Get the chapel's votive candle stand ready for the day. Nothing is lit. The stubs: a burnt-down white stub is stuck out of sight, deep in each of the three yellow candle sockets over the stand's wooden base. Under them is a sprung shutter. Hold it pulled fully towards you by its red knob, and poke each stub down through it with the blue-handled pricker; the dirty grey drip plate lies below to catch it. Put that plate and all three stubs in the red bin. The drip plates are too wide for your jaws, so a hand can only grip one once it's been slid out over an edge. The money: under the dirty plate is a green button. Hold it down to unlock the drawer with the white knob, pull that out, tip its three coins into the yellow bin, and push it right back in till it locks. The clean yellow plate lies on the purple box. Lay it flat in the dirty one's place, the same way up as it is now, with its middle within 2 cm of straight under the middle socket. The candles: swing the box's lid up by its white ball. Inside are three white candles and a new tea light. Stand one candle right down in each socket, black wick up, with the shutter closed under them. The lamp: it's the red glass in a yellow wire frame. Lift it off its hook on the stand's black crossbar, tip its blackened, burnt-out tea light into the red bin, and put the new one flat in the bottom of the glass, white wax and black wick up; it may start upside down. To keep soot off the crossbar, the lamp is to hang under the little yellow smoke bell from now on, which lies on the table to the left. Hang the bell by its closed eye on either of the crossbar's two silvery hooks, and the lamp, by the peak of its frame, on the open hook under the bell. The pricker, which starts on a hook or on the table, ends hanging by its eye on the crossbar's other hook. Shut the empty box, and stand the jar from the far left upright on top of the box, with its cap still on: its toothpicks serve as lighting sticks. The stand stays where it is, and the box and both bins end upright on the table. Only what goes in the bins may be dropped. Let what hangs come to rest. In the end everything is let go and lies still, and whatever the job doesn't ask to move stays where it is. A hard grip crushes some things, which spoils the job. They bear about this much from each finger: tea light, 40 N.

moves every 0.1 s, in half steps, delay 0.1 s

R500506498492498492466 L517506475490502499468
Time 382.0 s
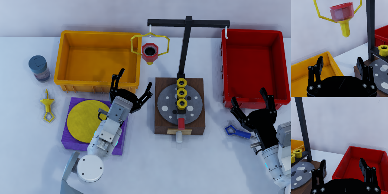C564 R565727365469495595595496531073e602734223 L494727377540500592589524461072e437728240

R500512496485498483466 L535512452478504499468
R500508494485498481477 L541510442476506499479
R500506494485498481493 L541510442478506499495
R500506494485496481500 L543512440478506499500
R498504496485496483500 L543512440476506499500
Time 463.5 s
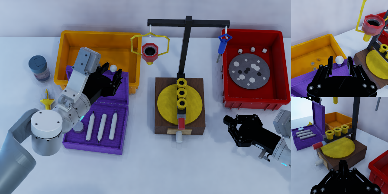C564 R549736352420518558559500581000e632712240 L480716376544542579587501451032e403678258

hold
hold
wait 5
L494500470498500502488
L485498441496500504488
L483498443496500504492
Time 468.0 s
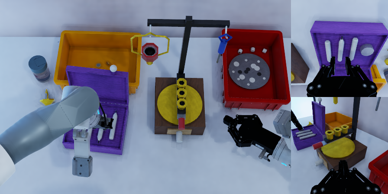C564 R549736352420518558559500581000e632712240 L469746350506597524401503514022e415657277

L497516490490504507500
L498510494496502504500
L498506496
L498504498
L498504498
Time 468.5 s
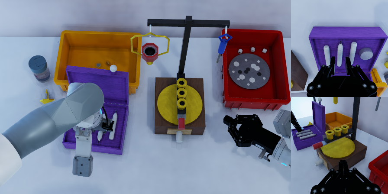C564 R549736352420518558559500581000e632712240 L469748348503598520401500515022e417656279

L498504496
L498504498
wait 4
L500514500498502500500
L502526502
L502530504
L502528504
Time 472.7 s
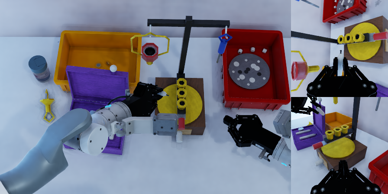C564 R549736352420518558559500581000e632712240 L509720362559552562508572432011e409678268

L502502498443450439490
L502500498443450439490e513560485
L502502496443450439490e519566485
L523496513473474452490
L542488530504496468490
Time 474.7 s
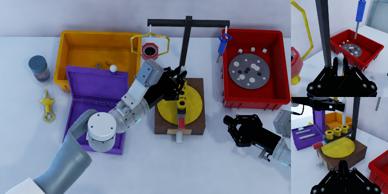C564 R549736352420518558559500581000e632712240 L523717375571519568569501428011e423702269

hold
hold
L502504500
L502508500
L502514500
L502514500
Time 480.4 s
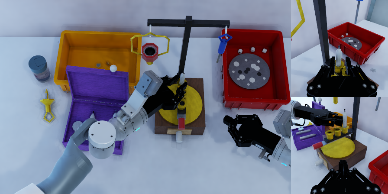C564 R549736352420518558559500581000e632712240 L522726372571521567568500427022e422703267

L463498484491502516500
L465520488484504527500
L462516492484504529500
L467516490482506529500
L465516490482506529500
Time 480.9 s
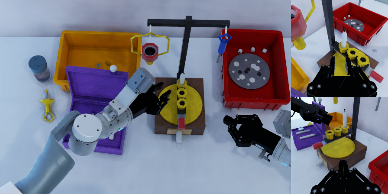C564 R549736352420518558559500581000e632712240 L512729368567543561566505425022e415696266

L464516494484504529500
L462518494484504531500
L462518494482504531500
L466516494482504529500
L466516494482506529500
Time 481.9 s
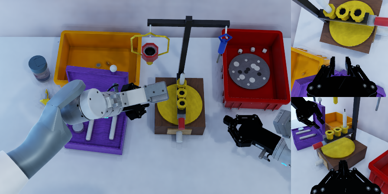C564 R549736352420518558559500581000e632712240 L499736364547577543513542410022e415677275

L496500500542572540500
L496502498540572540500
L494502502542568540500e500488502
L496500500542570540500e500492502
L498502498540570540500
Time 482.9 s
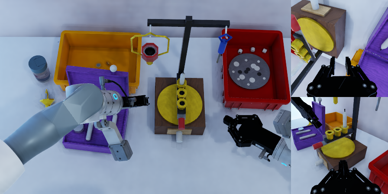C564 R549736352420518558559500581000e632712240 L496738363542583538410543507022e417666279

L462520496476508529500
L462520494476508529500
L462520494478508529500
L466520494480508527500
L472518496483508523500
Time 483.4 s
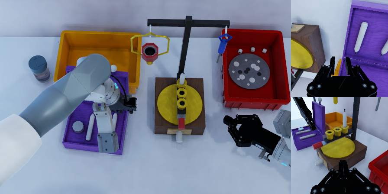C564 R549736352420518558559500581000e632712240 L486744360520597515402519508022e426662287

L476514497487506519500
L486508499493502510500
L490506499494502508500
L486508497491502510500
L488508497493502510500
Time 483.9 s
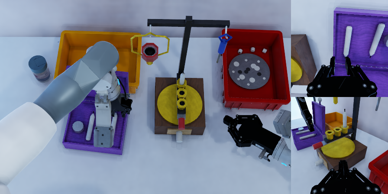C564 R549736352420518558559500581000e632712240 L481747359508600505401508511022e434660291

L486508497493502510500
L486508497491504510500
L486508497491502510500
L492506498496500508500e522486507
L498504500e512486505
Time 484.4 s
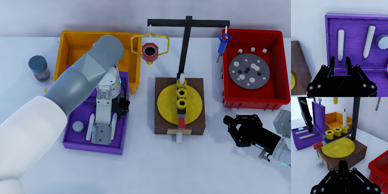C564 R549736352420518558559500581000e632712240 L478749358500600498401501513022e439660294

hold
hold
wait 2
L500514502
L502528502
L502534498
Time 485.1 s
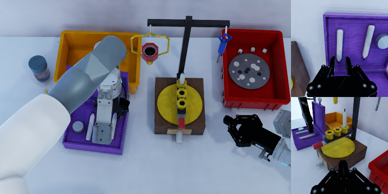C564 R549736352420518558559500581000e632712240 L478750358499600499401499513022e441659294

L502530496
L502522498
L502514498
L502508500500502498490
L500506500500502498489
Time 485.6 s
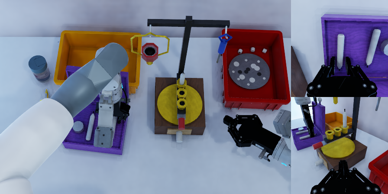C564 R549736352420518558559500581000e632712240 L478755358499600498401499513021e442662295

L500504498500500500481e504492502
L498502498500498500486e506490502
L496500500500500502490
L500502498500502500490
L502502498500500500490
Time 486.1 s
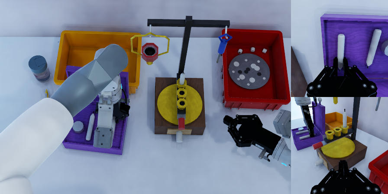C564 R549736352420518558559500581000e632712240 L478756358499600499401500513011e442661295

L506470500502502498490
L508436502508504496490
L520434509523506491490
L531452512533508486490
L536464504533510482490
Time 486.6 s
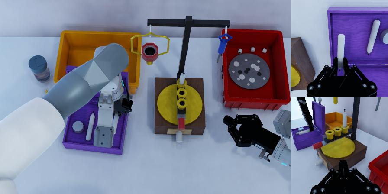C564 R549736352420518558559500581000e632712240 L481747360504599510401502517011e436656292

L536464504531510482490
L536462504531510484490
L538462504533510484490
L538464502533510484490
L536466502533512484490
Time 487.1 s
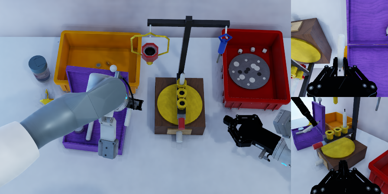C564 R549736352420518558559500581000e632712240 L491737362520590539404509527011e422656283

L536468500533512484490
L536470500531510484490
L536470500531510484490
L536470500531510484490
L536470500531510484490
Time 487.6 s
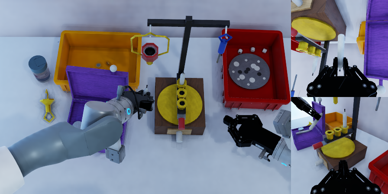C564 R549736352420518558559500581000e632712240 L500727365536570562409512540011e414660277

L536470500531510484490
L536472498531512486490
L534476498531512486490
L536478500531510486490
L536480500531510486490
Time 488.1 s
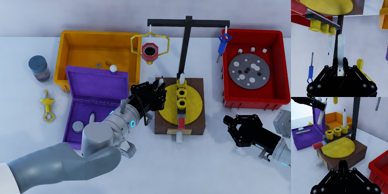C564 R549736352420518558559500581000e632712240 L510717367551541576415510552011e412665274

L542484498531508486490
L540490502531506488490
L526502497516504493490
L522506499514502495490
L526498503520502493490
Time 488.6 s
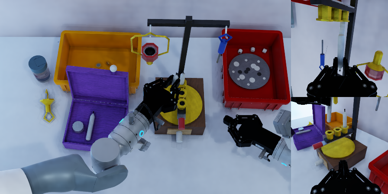C564 R549736352420518558559500581000e632712240 L518711367558515580419504558011e415671277

L528504502516502495490
L518506501510500497490
L510512499506500498490e510522505
L506518498
L504520500502500500490
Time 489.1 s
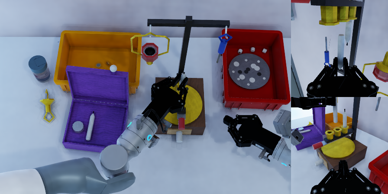C564 R549736352420518558559500581000e632712240 L523712368559504581419500559011e419676280

L504514500
L504518500502500498490
L502516500
L502512498
L502504498
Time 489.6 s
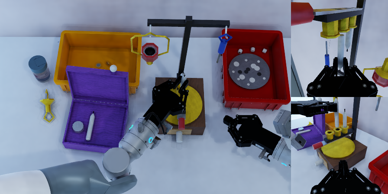C564 R549736352420518558559500581000e632712240 L524715368559502581419500559011e420679280

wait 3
L500508498
L498512500
L498516500
L500514498
L502516496
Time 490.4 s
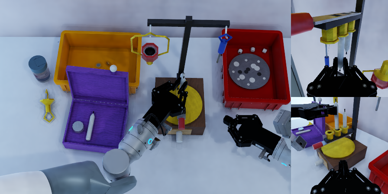C564 R549736352420518558559500581000e632712240 L523717368558501581419500558011e421680280

L500520498
L500522498
L500518498
L498512498
L498508498
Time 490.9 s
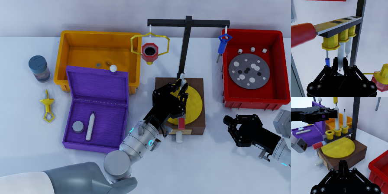C564 R549736352420518558559500581000e632712240 L524719368559501581419500559011e422681281

L498508498
L500508498
L500508498
L500506498
L500504498
L500504498
L500504498
L500504498
L500504498
L500504498
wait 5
L500510498
L500516498
L500520500
L500520500
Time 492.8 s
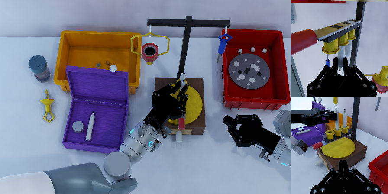C564 R549736352420518558559500581000e632712240 L524721368559501581419500559011e422682281

L500518498
L500516500
L500514500
L500508498
L498506500
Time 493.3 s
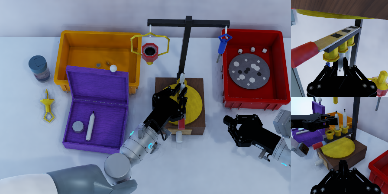C564 R549736352420518558559500581000e632712240 L524724368559501581419500559011e423683281

L500506500
L500506500
L498506500
L498506500
L500506500
L500506500
L498504500
L498504500
L500504500
L500504500
L498506500
L498506500500500502514
L500504500500500502513
L500504500500500500510
L500486504
L502488504
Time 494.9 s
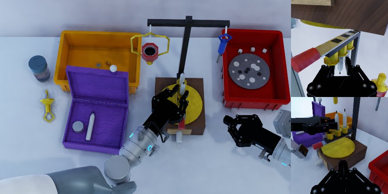C564 R549736352420518558559500581000e632712240 L523727368559502581419500559022e423683281

L502490502
L502494502
L479490481494500502500
L456488461488500505500
L454490467490498503500
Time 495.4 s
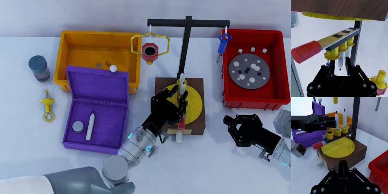C564 R549736352420518558559500581000e632712240 L521725365559505581419501559022e421682279

L457504484482496507500
L456518491467496512500
L450512497465496512500
L450508501467496510500
L450508501467494512500
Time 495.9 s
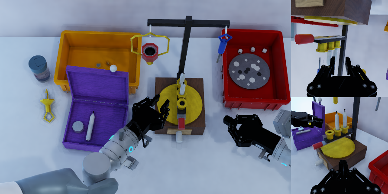C564 R549736352420518558559500581000e632712240 L510729361555531578417509555022e411673272

L452508501467494512500
L454506501469496512500
L452510501469496512500
L450510505467494512500
L450510505467494512500
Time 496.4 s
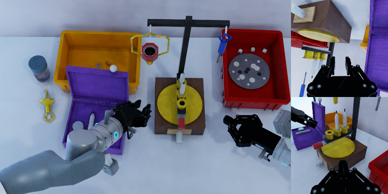C564 R549736352420518558559500581000e632712240 L497735360547561564414516548022e408666269

L450510505469492514500
L452512503469490516500
L454512505471490516500e517492521
L454512505471490518500e521494525
L452516503469488518500
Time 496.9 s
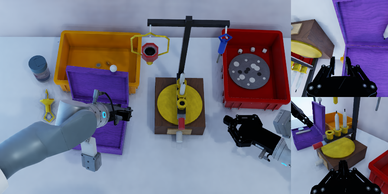C564 R549736352420518558559500581000e632712240 L484740359532584545408516535022e411661273

L454516503471488518500
L454516503471488518500
L452518501469490518500
L454516503473490518500
L462514504479492517500
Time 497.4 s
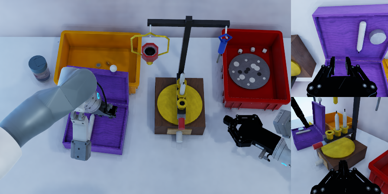C564 R549736352420518558559500581000e632712240 L472745358514597520403510522022e419658281

L470512502481494513500
L482506503490496507500
L484506503492496506500e523482513
L482508497490496505500e527480516
L480504503492496508500
